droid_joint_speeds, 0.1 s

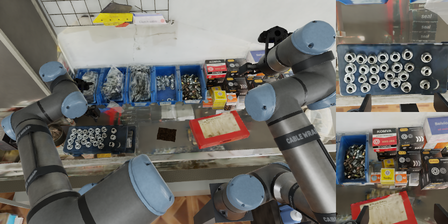R joints -73 -53 -113 -77 81 17, 371 -343 410, 47 -1 -88, -3 -100 0, 87. L joints -56 -67 -126 -77 90 36, 337 345 199, 0 -1 -100, -3 -100 1, 83. Camera -133 5 964, 54 -3 -84, -6 -100 -1

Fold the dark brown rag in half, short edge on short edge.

[0.00, 0.00, 0.00, 0.00, 0.00, 0.00, 0.00, -0.01, -0.01, -0.01, 0.01, 0.00, -0.01, 0.00]
